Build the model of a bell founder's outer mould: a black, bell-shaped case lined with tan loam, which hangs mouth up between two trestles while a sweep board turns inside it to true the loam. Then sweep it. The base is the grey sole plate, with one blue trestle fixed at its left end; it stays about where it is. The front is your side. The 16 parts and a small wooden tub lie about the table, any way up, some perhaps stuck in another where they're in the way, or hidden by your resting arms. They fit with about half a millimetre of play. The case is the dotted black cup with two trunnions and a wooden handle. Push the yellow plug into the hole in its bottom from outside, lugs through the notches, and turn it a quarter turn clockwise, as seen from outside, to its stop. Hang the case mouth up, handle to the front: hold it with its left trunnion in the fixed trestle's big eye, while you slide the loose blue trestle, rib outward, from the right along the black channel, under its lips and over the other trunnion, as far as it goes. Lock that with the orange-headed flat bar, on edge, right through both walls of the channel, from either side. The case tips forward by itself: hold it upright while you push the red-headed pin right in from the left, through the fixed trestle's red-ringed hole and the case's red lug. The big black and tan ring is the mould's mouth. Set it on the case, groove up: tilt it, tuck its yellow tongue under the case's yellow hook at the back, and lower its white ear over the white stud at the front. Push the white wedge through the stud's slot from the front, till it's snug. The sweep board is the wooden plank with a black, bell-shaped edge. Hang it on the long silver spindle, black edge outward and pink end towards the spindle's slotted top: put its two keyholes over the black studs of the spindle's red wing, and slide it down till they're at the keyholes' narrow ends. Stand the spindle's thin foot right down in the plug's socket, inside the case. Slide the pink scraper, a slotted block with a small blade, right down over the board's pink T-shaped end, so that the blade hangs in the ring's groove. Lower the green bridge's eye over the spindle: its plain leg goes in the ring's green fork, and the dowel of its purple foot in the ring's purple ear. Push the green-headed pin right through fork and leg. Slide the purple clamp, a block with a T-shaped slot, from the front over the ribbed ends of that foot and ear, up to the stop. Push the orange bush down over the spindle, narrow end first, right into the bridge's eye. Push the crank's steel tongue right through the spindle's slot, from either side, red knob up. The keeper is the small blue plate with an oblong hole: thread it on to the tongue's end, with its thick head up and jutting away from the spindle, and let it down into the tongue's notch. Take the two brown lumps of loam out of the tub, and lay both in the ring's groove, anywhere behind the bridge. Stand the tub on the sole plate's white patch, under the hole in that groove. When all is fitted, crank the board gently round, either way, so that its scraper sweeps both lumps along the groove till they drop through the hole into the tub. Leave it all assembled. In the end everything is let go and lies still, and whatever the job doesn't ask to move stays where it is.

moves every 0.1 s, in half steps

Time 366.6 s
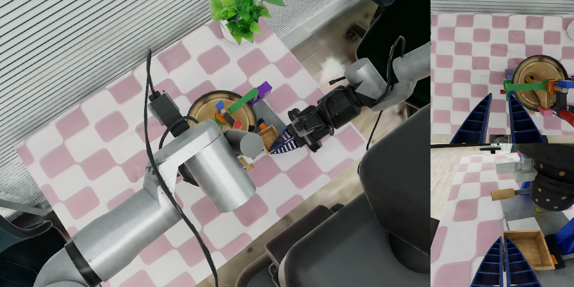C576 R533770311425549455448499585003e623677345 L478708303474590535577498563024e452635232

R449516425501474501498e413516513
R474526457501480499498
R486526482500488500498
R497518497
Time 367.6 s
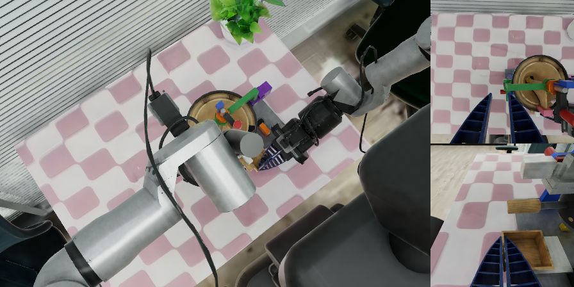C576 R527775304431549447438498578003e610681345 L478708303474590535577498563024e452635232

R480504525
R476506530
R477508528
R480506525
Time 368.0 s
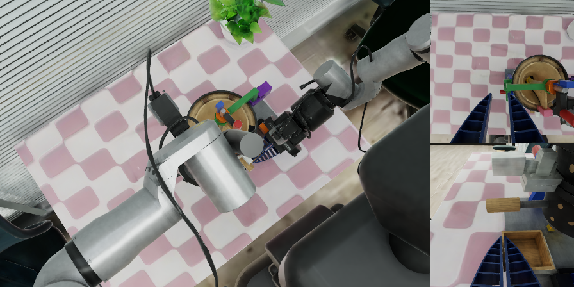C576 R522776309431549447438497578003e606682345 L478708303474590535577498563024e452635232

R485504519
R488504513
R495504506
R497506503
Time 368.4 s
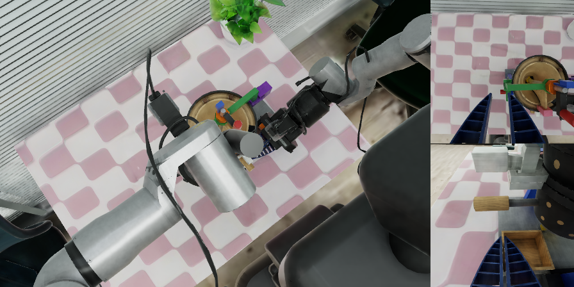C576 R520777311431549447437497578003e603682345 L478708303474590535577498563024e452635232

R500506500
R501504499
hold
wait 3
R500502500501500501514
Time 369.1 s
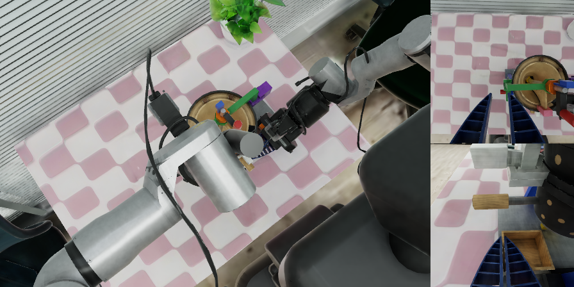C576 R520777311431549447437497578004e603683344 L478708303474590535577498563024e452635232

R500502500501500501512
R500500500500500500508
hold
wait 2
R506494508
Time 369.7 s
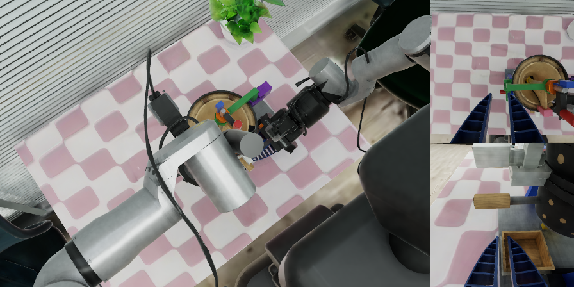C576 R521777311431549447437497578014e604683345 L478708303474590535577498563024e452635232

R513490512
R528480523
R538472529
R525482523
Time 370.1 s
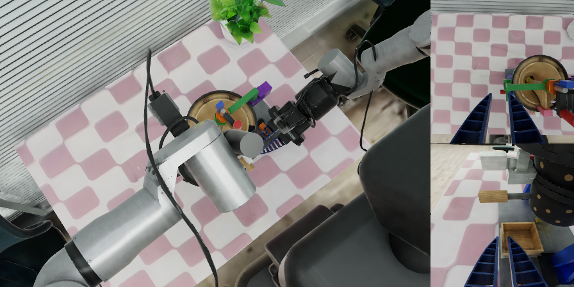C576 R526774316431550447437496578014e607679346 L478708303474590535577498563024e452635232

R507494507
R500498497
hold
hold
R509492505 L519496506494496495512
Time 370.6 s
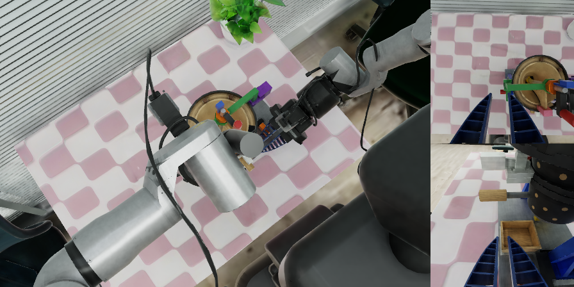C576 R526773316431549447437496578014e608678347 L479709303475591534577498564027e453635234

R519484512 L535494512490492491512
R531470525 L569484528484482482507
R540460531 L597482533475472474500
R546446539 L610476543473472470500
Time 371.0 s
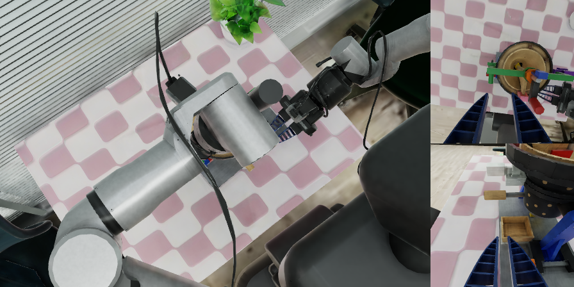C576 R533767321431549447437497578014e613672349 L494706307485598516566498575035e460635250

R550436540 L607478540473472470500
R541440535 L579482531482480478500
R532448527 L553488521488486486500
R516470512 L523494510493492493500
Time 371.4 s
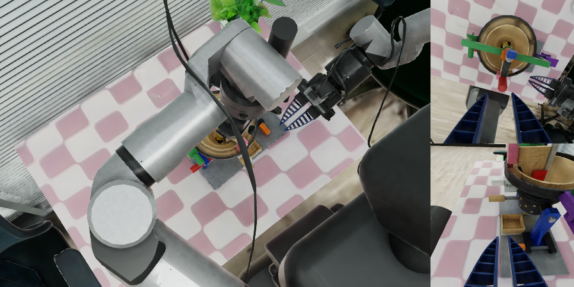C576 R541756327431549447437497578014e620662350 L509704313498600502555499583035e468635263

R503490506 L507498504
hold
hold
hold
L500518500
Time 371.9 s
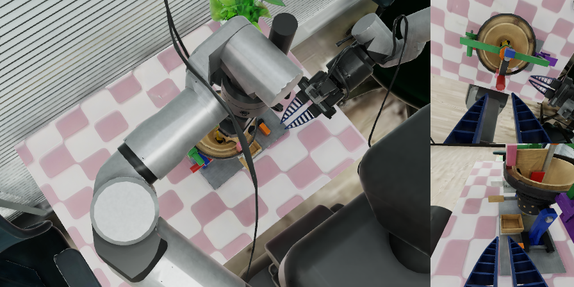C576 R541755327431549447437496578014e621661350 L509704313499600502555499584035e469636263

L500536503
L500540500
L500532497
L499526499
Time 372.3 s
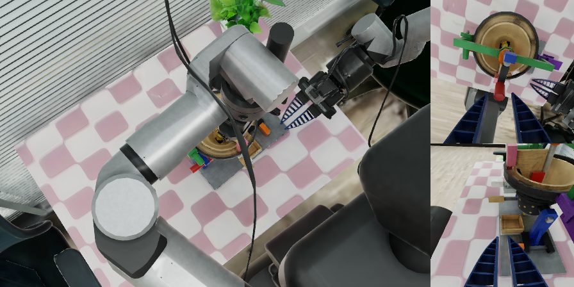C576 R541755327431549447437497578014e621661350 L509710313499600501555500584035e468639264

L500522500
L501516499
L501512499
L500506500500500500465
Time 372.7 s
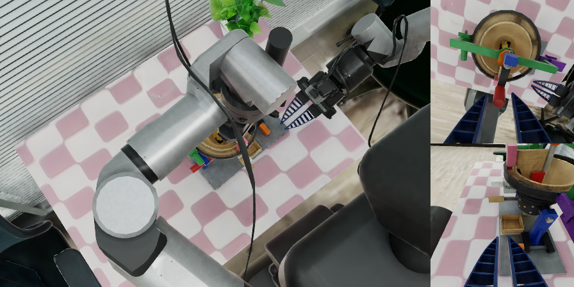C576 R541755327431549447437497578014e621661350 L509713313499600501555500584029e468640264

L500504500500500500465
L500502500500500500479
L500502500500500500484
L500502500500500500484
L500502500500500500484
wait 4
L496500496
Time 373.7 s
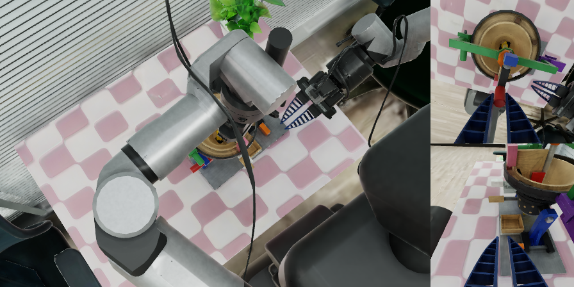C576 R541755327431549447437497578014e621661350 L509713313499600502555499584017e468640264

L493498493
L487498491
L481498488
L473498489
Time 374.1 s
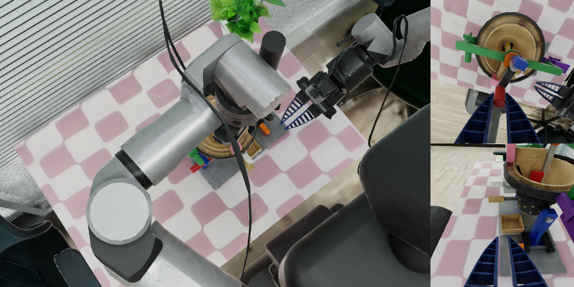C576 R541755327431549447437497578014e621661350 L506713312499600501555500584017e466640262

L468498490
L466498496
L465498500
L465498506
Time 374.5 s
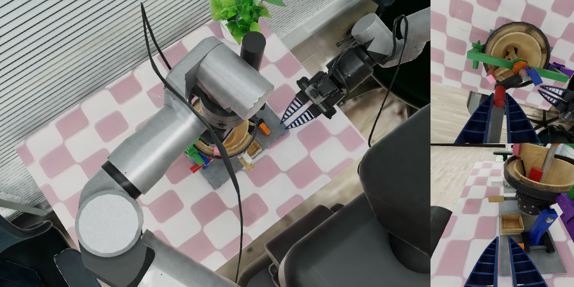C576 R541755327431549447437497578014e621661350 L500713311499600501555499583017e463640258

L465498509
L468500514
L470500519
L473500524
